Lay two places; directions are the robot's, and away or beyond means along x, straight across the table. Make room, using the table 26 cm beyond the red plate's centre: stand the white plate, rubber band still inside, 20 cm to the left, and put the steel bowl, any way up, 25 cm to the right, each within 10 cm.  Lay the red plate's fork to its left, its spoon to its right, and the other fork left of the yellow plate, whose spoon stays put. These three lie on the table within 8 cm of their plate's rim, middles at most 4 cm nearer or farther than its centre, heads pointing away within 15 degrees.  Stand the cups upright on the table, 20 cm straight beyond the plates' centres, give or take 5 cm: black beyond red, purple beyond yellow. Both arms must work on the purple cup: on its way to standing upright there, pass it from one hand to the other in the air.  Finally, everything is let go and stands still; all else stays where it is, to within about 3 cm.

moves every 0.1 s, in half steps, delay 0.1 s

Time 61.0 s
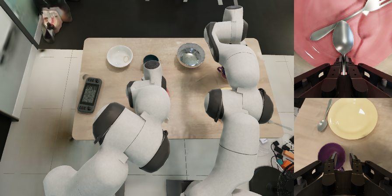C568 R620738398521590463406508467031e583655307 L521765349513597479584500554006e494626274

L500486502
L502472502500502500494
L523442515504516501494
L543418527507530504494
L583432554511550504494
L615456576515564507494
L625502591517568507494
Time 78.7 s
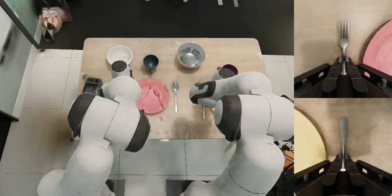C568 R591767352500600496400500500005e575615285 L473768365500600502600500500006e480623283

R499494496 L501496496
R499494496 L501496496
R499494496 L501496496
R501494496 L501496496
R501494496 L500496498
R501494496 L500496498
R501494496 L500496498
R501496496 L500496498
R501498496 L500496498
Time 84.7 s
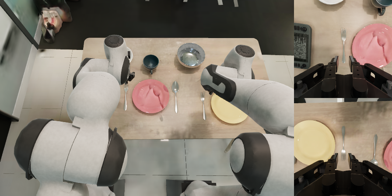C568 R591724351500600496400500500025e574597256 L473725364500600501600500500025e466602261

hold
hold
hold
hold
hold
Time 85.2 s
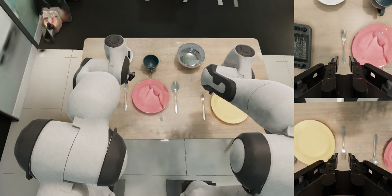C568 R591724351500600496400500500025e574597256 L473724364500600502600500500025e466602261

hold
hold
hold
hold
hold
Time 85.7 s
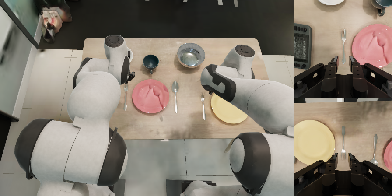C568 R591724351500600496400500500025e574597256 L473724365500600502600500500025e466602261

done
